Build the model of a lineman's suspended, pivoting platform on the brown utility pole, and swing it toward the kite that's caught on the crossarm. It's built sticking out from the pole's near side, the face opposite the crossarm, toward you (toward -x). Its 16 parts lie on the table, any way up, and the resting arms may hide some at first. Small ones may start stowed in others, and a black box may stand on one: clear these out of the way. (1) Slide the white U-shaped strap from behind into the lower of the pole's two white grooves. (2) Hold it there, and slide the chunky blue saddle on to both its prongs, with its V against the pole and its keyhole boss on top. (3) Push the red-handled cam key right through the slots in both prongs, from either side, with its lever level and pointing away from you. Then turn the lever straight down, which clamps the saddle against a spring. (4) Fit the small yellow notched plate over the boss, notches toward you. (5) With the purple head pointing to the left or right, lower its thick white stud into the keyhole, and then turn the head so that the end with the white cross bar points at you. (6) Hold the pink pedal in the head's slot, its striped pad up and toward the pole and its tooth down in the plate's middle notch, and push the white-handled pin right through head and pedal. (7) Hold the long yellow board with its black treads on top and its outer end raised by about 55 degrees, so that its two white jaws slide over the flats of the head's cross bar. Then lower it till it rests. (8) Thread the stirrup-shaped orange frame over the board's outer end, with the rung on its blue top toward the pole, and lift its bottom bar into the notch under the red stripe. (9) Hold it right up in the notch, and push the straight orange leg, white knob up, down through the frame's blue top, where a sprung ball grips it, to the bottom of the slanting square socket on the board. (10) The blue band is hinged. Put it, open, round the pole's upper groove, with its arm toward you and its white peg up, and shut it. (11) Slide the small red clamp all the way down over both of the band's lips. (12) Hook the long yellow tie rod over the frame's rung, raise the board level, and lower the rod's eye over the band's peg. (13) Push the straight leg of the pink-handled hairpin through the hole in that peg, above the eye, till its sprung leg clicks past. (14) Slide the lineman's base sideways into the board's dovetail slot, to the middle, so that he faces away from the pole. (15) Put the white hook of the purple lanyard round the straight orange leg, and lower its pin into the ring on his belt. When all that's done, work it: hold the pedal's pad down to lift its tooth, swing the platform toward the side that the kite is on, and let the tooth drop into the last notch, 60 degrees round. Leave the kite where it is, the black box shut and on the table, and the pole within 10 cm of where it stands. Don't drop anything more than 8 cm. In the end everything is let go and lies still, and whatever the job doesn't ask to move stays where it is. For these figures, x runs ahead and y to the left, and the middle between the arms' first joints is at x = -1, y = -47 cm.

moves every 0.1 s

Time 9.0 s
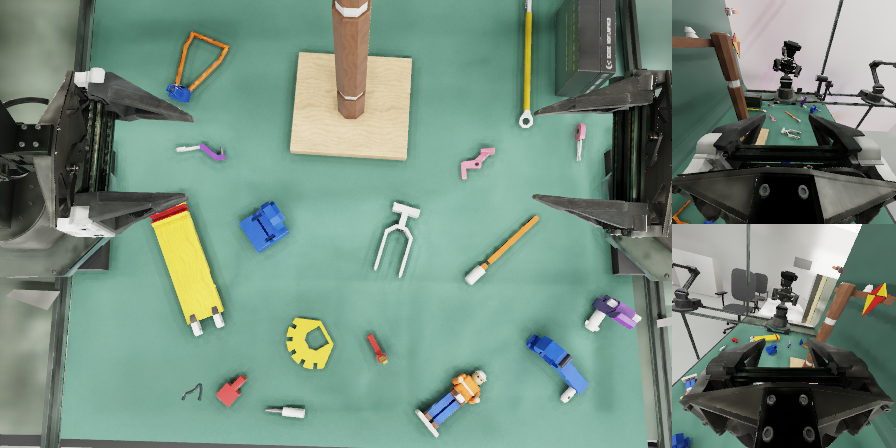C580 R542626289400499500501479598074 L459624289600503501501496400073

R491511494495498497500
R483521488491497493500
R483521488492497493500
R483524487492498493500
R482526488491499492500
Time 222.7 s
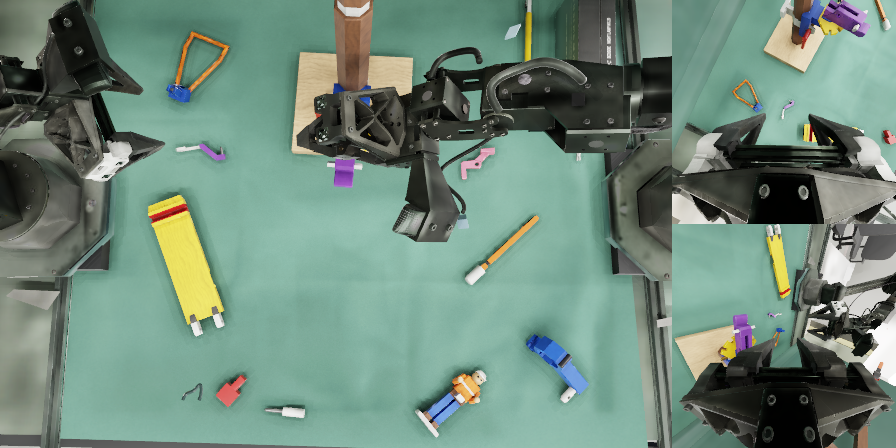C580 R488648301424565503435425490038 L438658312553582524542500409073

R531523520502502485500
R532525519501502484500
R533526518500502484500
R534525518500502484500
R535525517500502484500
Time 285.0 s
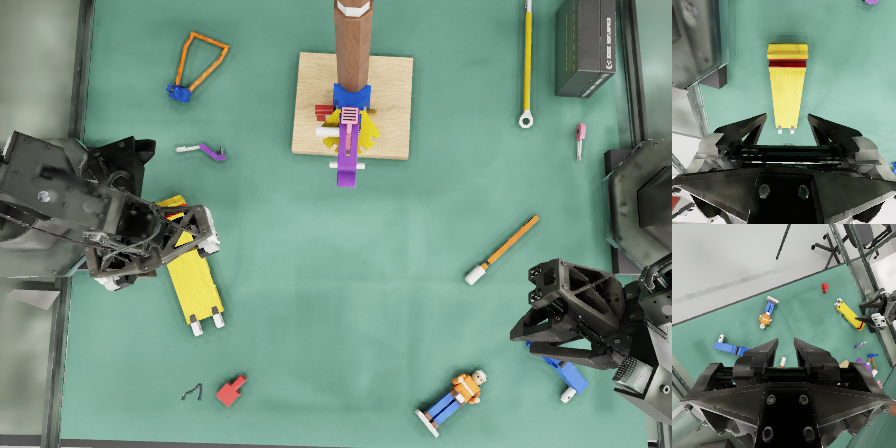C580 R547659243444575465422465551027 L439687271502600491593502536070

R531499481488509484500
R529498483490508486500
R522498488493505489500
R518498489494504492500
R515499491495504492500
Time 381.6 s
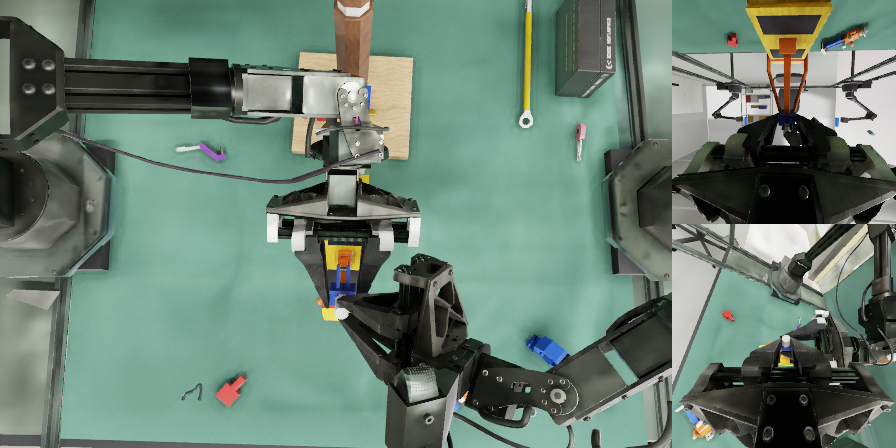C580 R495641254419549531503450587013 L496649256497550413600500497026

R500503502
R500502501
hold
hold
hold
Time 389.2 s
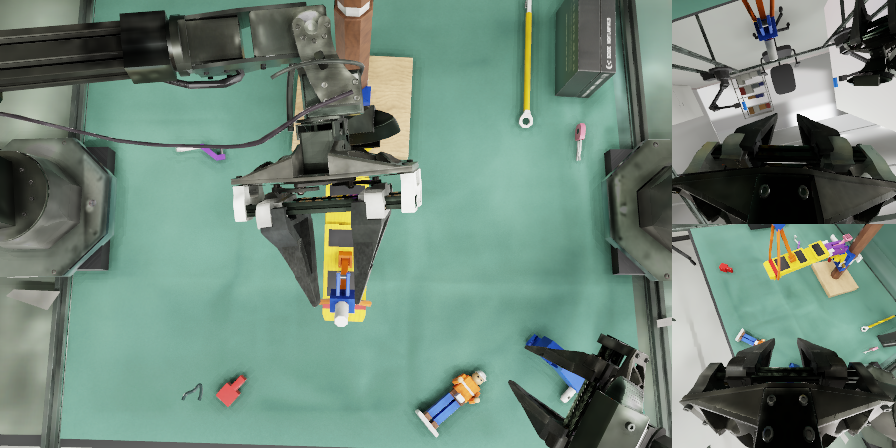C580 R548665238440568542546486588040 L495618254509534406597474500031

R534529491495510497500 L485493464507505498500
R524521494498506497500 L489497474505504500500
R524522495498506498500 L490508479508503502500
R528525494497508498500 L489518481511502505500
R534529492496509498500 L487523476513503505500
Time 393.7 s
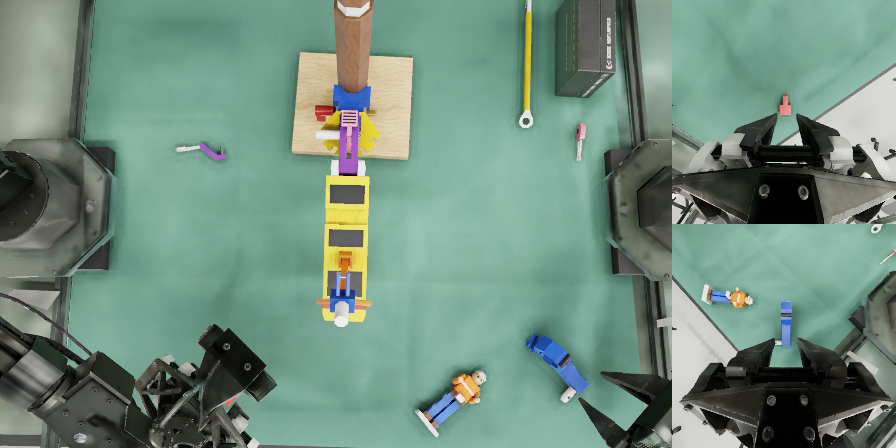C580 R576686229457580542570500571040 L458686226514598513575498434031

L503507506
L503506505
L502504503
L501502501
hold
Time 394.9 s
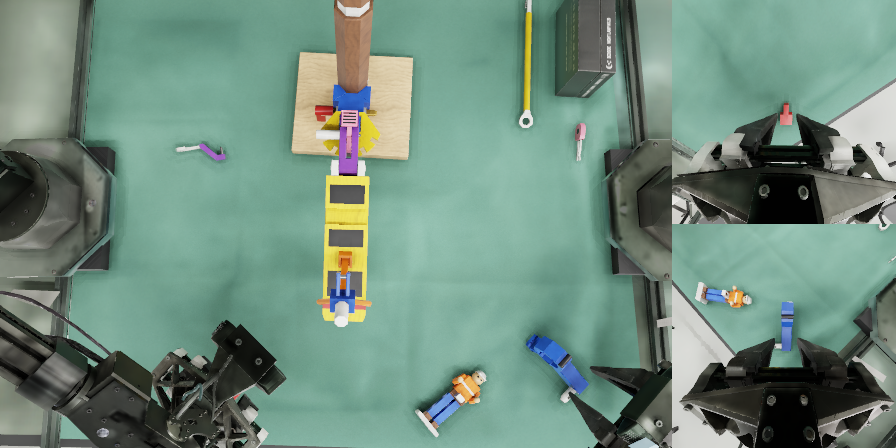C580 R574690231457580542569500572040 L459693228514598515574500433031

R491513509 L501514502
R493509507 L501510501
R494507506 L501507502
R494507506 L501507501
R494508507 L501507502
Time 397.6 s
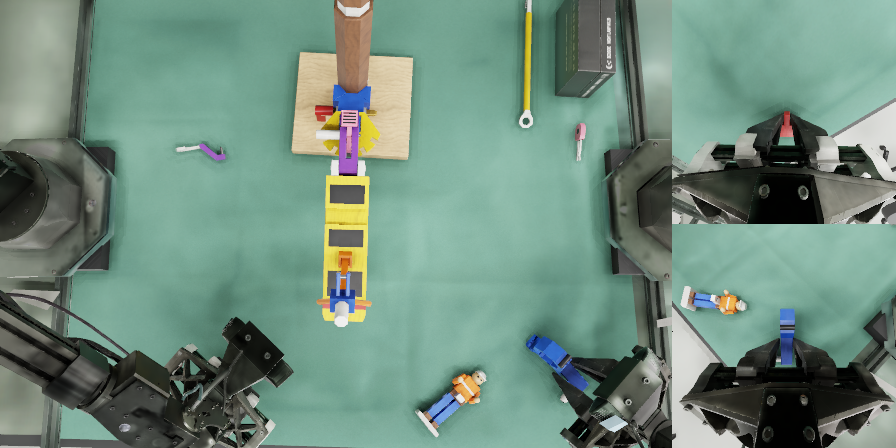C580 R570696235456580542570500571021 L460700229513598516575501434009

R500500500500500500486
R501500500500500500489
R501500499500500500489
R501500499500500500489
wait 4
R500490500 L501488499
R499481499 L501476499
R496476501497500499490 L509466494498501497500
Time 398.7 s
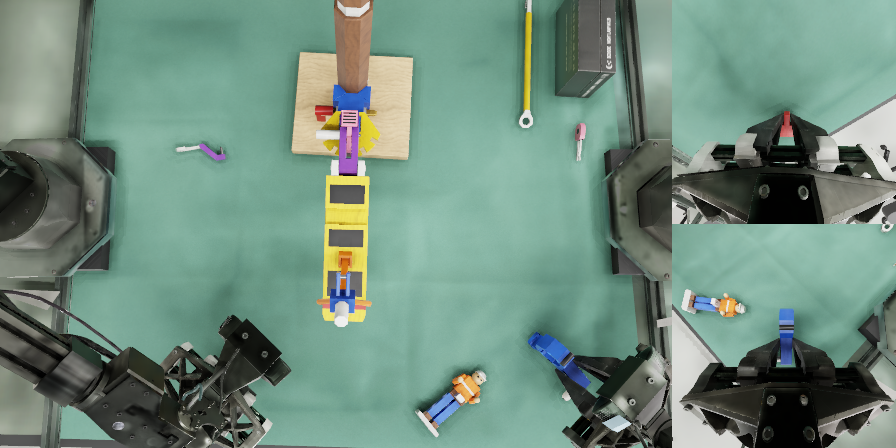C580 R571694236457579543570499571020 L459696230512598516575502433009

R494475501494499498490 L517462488495502495500
R492479502494500498490 L519465485494503494500
R490485508492500497490 L522464484492503493500
R488490511490499496490 L524464483492503493500
R486492513488499496490 L527461481491503491500
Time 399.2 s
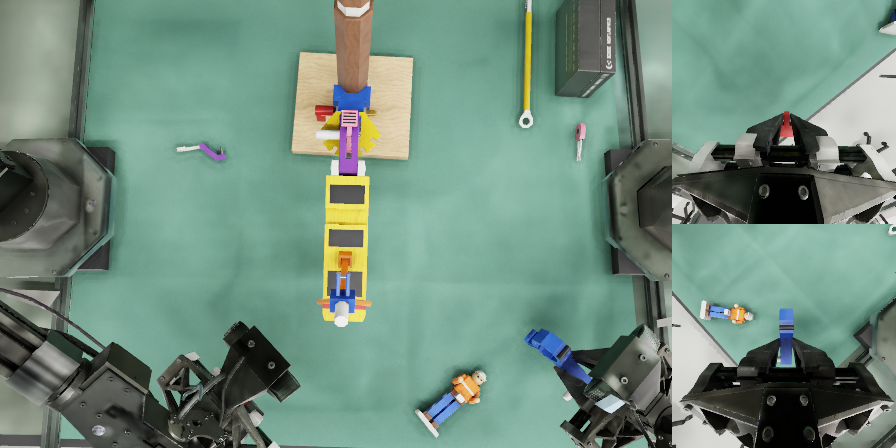C580 R567687238460585534569504572020 L466682225520598507571491430009

R489494510492500498490 L520471486493502493500
R490494510491499499490 L519470487493503493500
R489492511489498499490 L522465485492504492500
R486491515486498500490 L525459484491504491500
R490494511490499500490 L520467487493502493500
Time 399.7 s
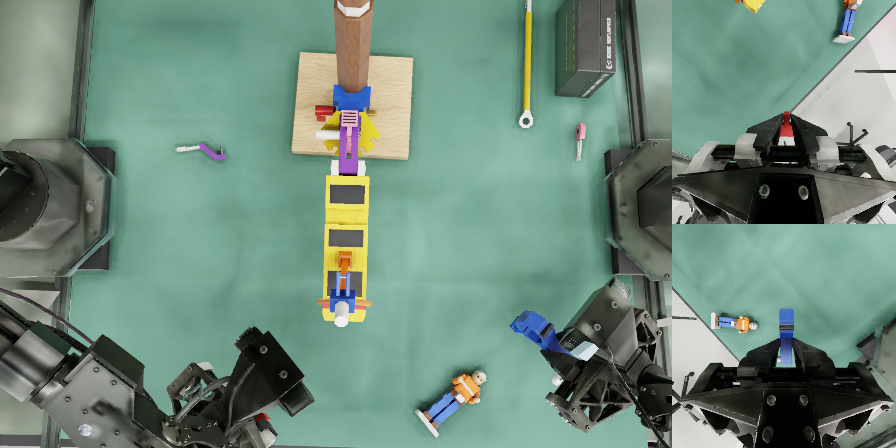C580 R562684243462590519569514571020 L473670221528596497567478429009

R490493510490498501490 L519467489493502492500
R489492511490497502490 L520462489493503491500
R487490514488498503490 L523455489492504489500
R491493510491499503490 L518466491494503492500
R491493509491498504490 L518465493494503491500
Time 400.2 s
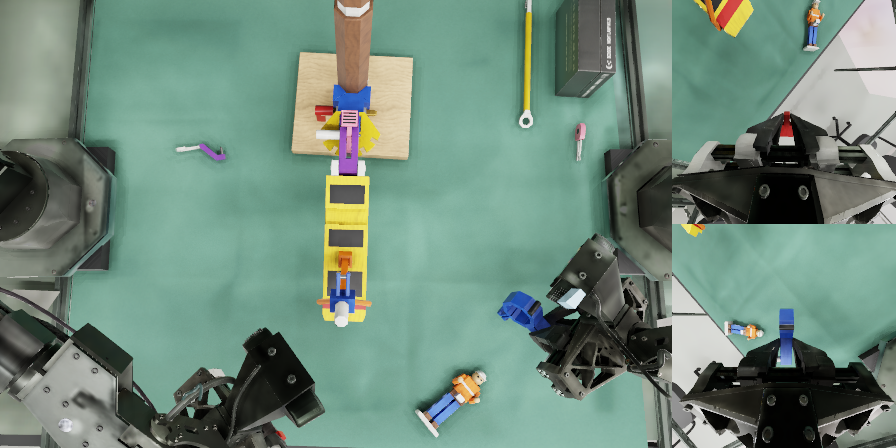C580 R558681248459591505567526570020 L479658219536592489561467428009

R490491510490497505490 L519459494493503490500
R486488512489498507490 L522452494493503488500
R490491509492499505490 L518463496494502490500
R490491507492499506490 L517464497495502490500
R488489507491499508490 L520459501495502488500
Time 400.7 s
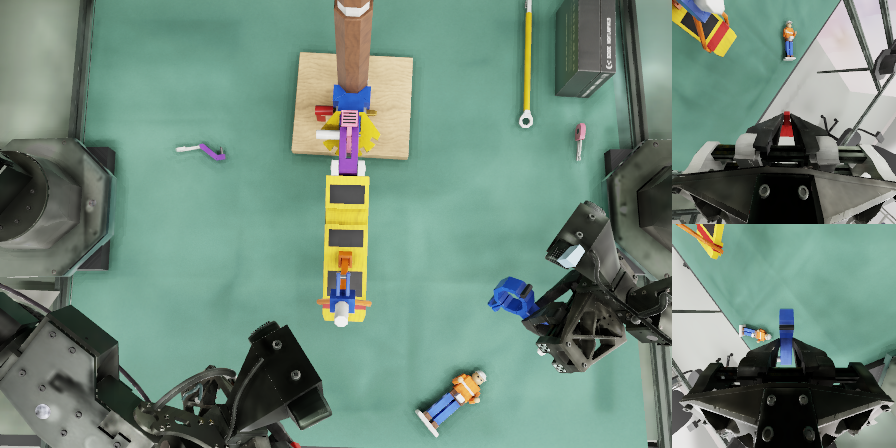C580 R554677252451587492562541567020 L485646218546587481554456428009

R485487509490499509490 L522452502495502486500
R489490506493499506490 L518462501496501489500
R488489505493500507490 L517464505497501489500
R486487504492500509490 L519461508497502487500
R482484507491501511490 L523454511496501485500
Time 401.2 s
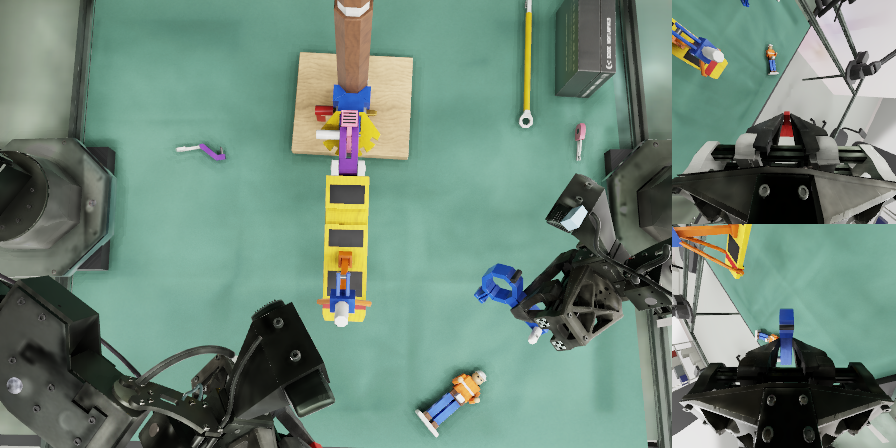C580 R548672255442579482557555561020 L492633222557579477546446429009

R486488505494501508490 L519464508497500488500
R485486504494501508490 L517465511498500488500
R482485503494501509490 L518463513499500486500
R478481505492502510490 L522457519499499484500
R483485503494501508490 L518465514499499487500
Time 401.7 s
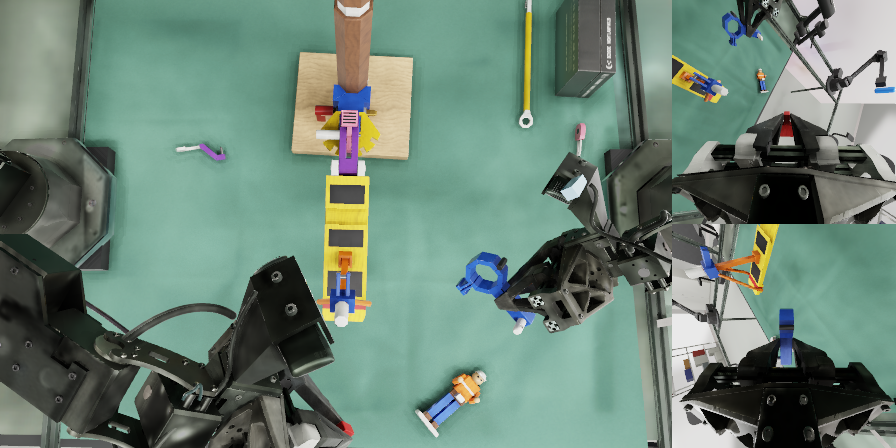C580 R542666258432570477552567553020 L498621229569569477538439431009

R481483503494503508490 L516468516500499487500
R478480503493503509490 L517467520501499486500
R473476504492504511490 L520463526501498484500
R477480503494503509490 L515473520501498488500
R476478503493503510490 L514478521503498488500
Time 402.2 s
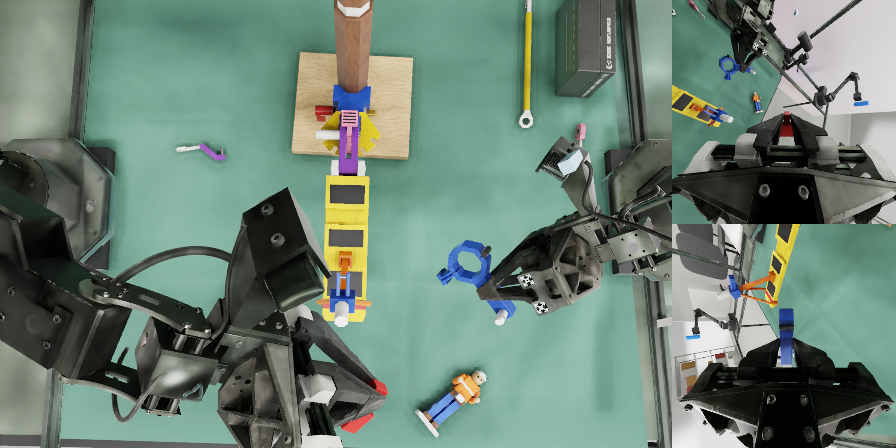C580 R535660260425561475547576544020 L505610238580556480530434431009

R474476503493504510490 L513477525504498487500
R468471505491505512490 L516476532505498485500
R475477504494504509490 L512482523504498489500
R473476507494504509490 L511483523504498489500
R467473508494506511490 L510481526505498488500
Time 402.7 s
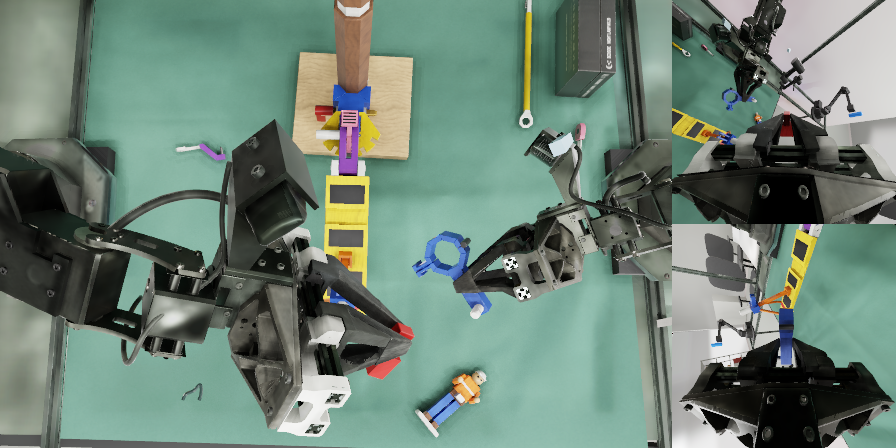C580 R527654262417550476542585533020 L509603250589544487522434428009

R473478508495503509490 L508485520504499491500
R471476508494502510490 L509484525505498490500
R479481506497500508490 L506489513504500493500
R473477510499500510490 L505486519505499490500
R468473513499501512490 L505485526507499489500
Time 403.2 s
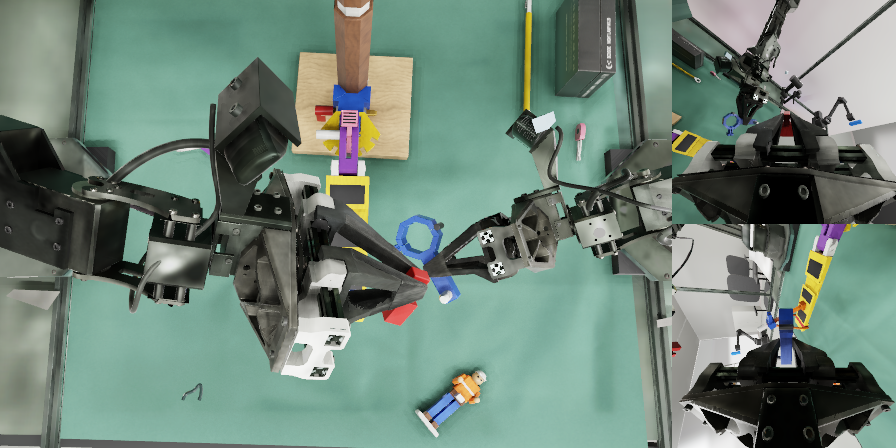C580 R517648265411541478536591523020 L511598260594533492516437424009

R462469516497504513490 L506481532508498487500
R472475511497504510490 L505486523506498491500
R473476512496504511490 L504488523507499490500
R469473516494505512490 L502489526509500489500
R467471521494507513490 L502488531510500488500
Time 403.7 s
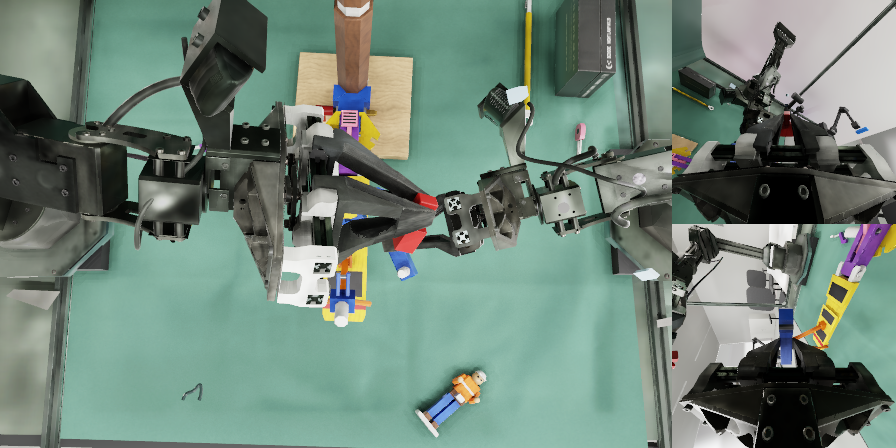C580 R506641272406528482526596514020 L512593273598519498509444418009

R467470524494507513490 L497489532512500489500
R467469525494507514490 L493490528514502489500
R470470525495507514490 L491490524513503490500
R471470528496508514490 L491495526514503490500
R472471530496508514490 L491502531515503490500
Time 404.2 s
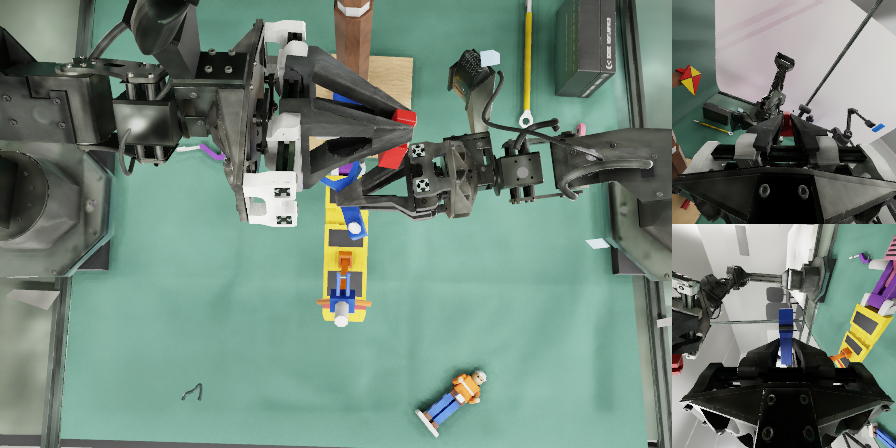C580 R494633282401513491512599503020 L508590286600504499500462408009

R479475524497506511490 L494502523511503493500
R483476522498506511490 L489508520512505495500
R483477521498506511490 L484514517516508496500
R487479516500504509490 L477520516517510497500
R493483510501502507490 L475524514516510499500
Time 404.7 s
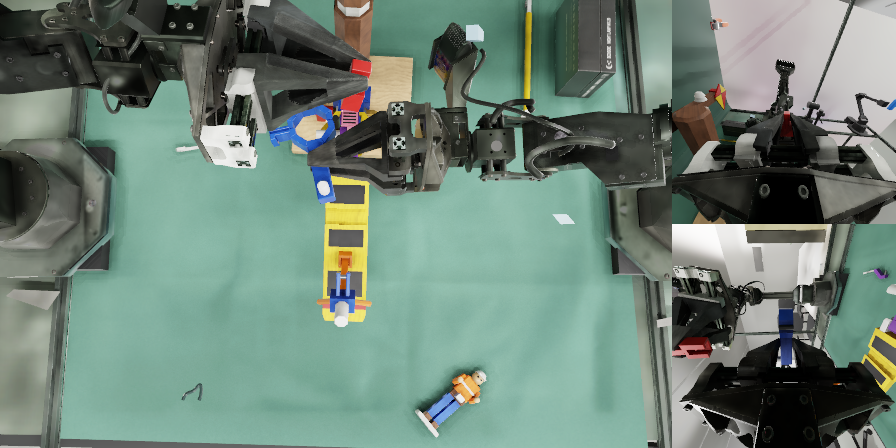C580 R488629290400504498504600498020 L500595296600498490490484402009

R496485504502501505490 L481522507511508501500
R496487503502501504490 L485521502508507502500
R496486503502501504490 L487520500506507502500
R497486502501500504490 L488519500505507502500
R498490502501500503490 L491515501504505502500
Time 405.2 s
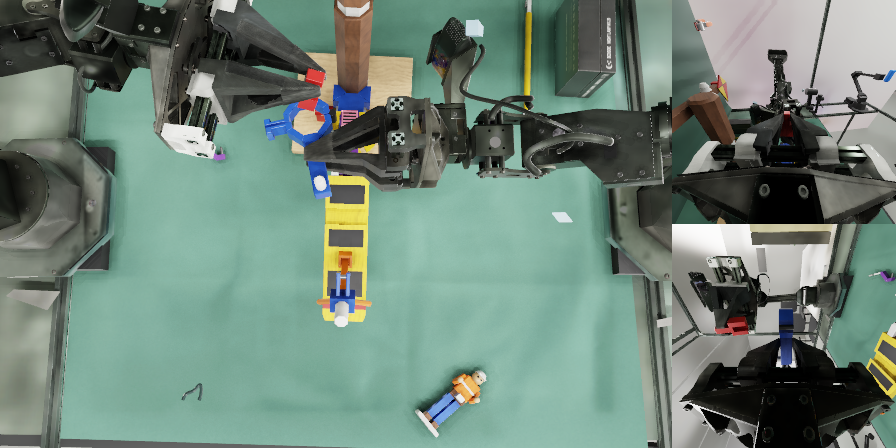C580 R487627290400501499501600499020 L492603298598501481481497402009

R499493502 L496514500502503502500
R500497501 L500513500
R500497500 L502512500
R500499500 L503512501
L503511501498501501500
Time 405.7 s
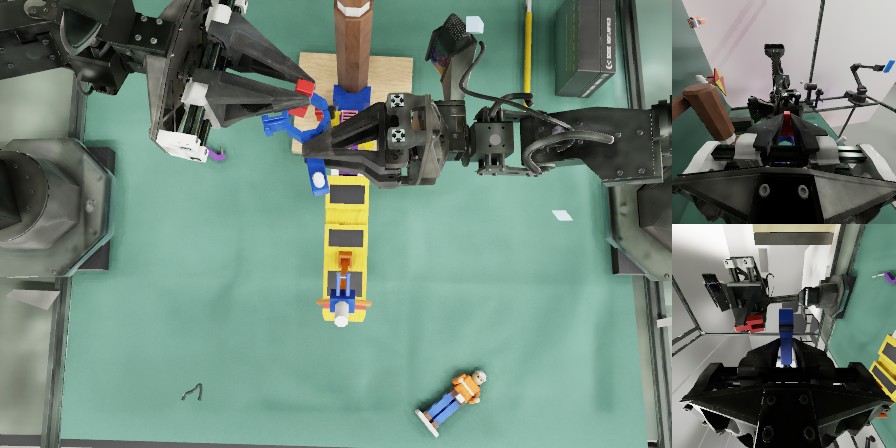C580 R487625291400500499500600500020 L490608298598503479479500402009

L503511501
L503511501
L504509501
L505506501
L506505502
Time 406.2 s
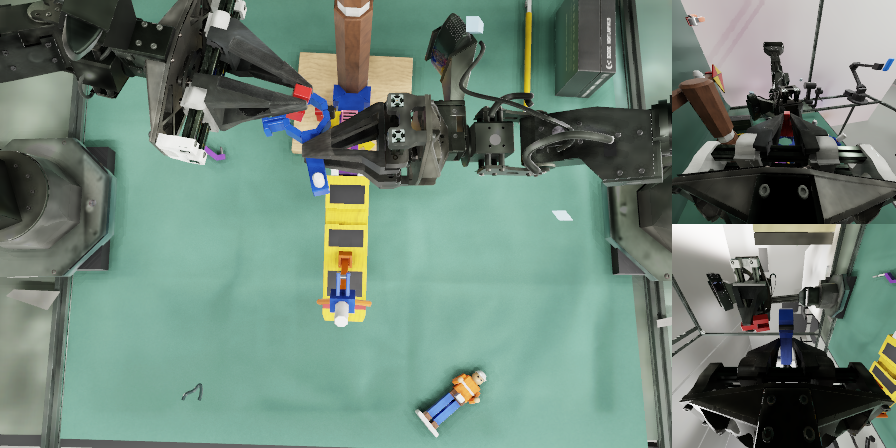C580 R487625291400500499500600500020 L489609298598503478478500402009

L506505502
L506505501
L504502501
L502500501
hold
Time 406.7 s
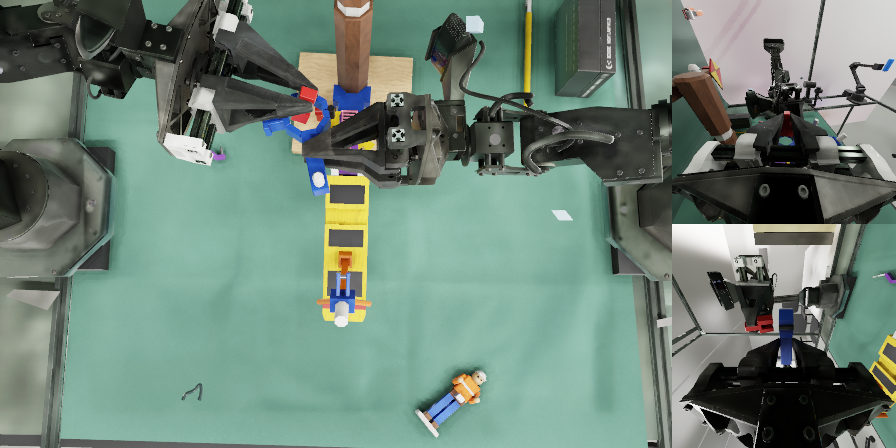C580 R487625291400500499500600500020 L490611298597504478478498402009

L501498500
L501498500
L501498501
L500497500
L500498499
L500498499
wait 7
L500502500501501499500
L500505500502501498500
L500507499
L500512501501500500500
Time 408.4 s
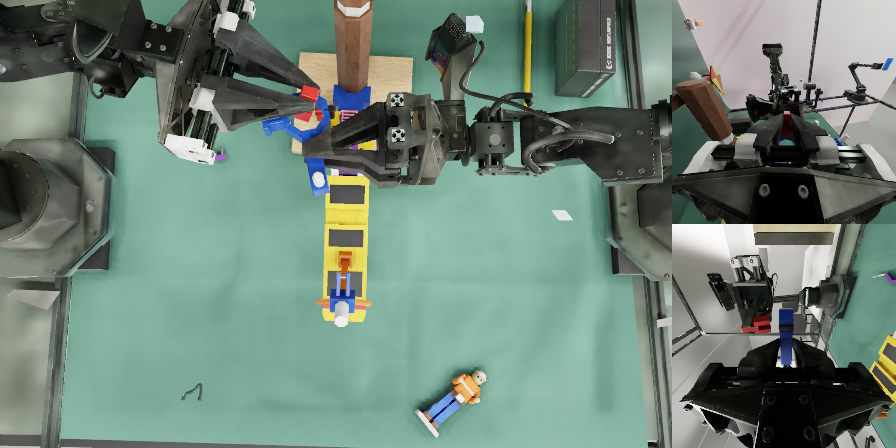C580 R487625291400500499500600500020 L491610298597501477477502403009

L499514500
L499516500500501501500
L499516501
L498515501
L498514503
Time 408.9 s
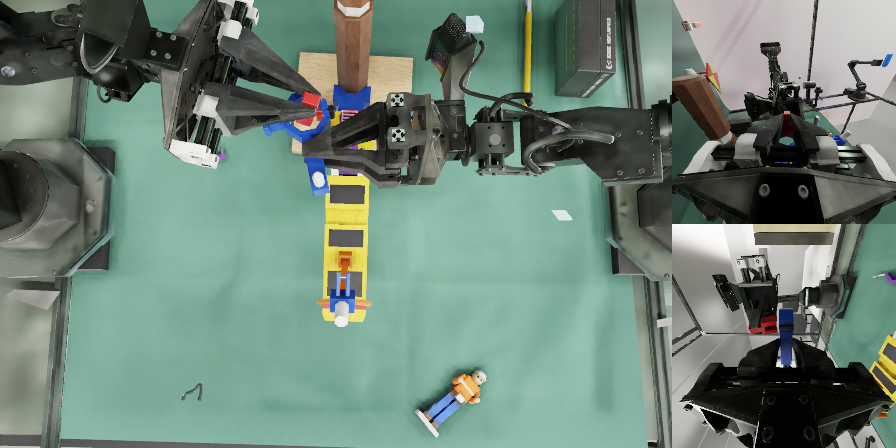C580 R487625291400500499500600500020 L491613298597501476476504403009

L498513504
L499512505
L498511506
L499510507
L499509507
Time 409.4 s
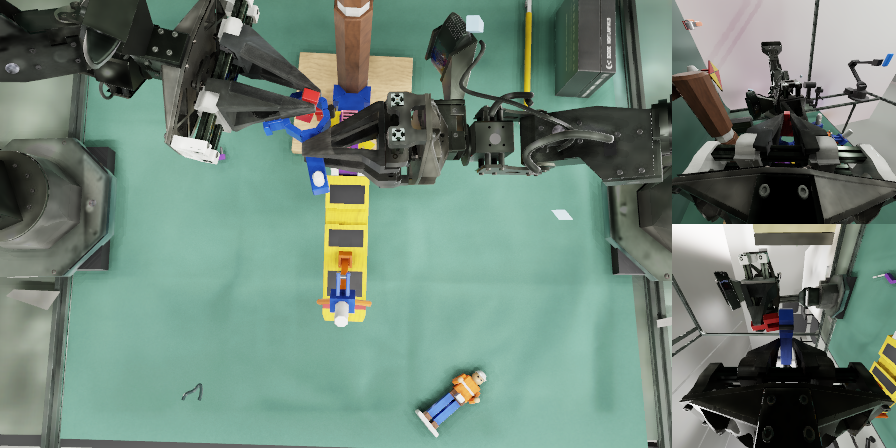C580 R487625291400500499500600500020 L491614299597500476476504403009

L500510509
L501509511
R500499497 L503507512
R500500498 L504505514
R500501497 L506503514
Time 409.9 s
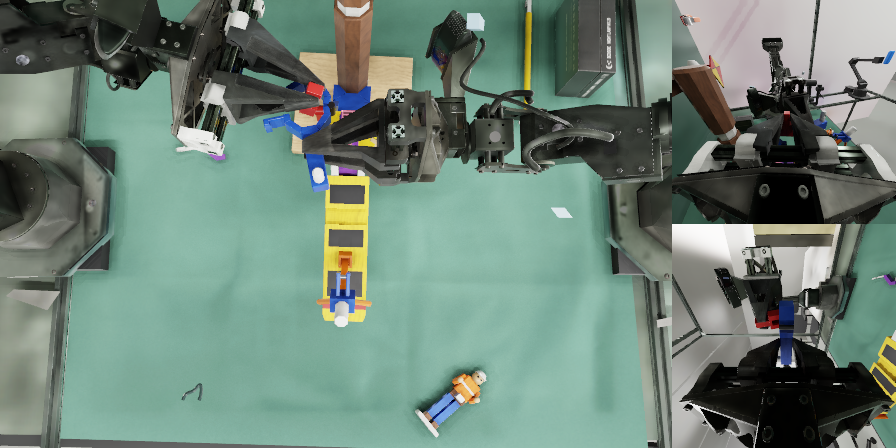C580 R487625292400500500500600499020 L492616302597502475475504403009

R500500497 L507502513
R500500497 L509501510
L509501507
L506502505
L506502504
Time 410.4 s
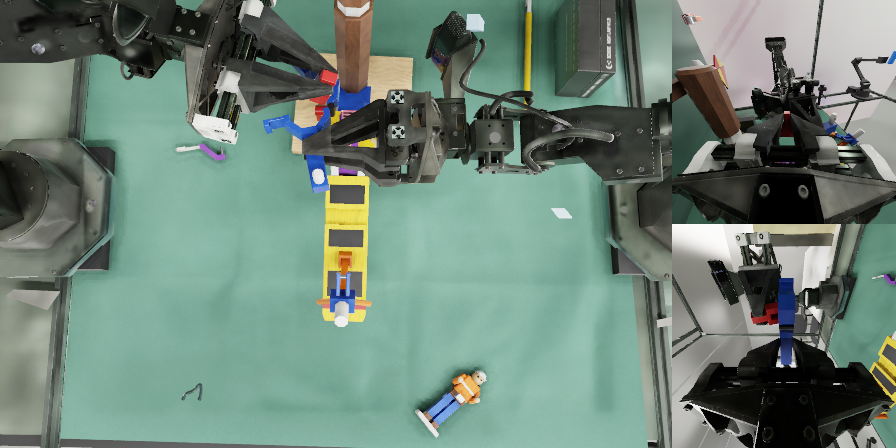C580 R487625291400500500500600499020 L495616304597502476476504403009

L507502504
L506501503
L506502501
L506501501
L504502499
